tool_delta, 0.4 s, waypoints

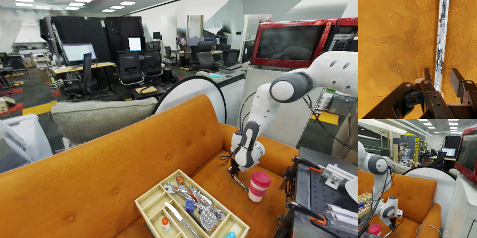R 353 829 662, 4 100 -4, -90 2 -44, 32. Camera 907, -2 50 87, 100 3 0

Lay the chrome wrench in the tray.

R495502513500499500501
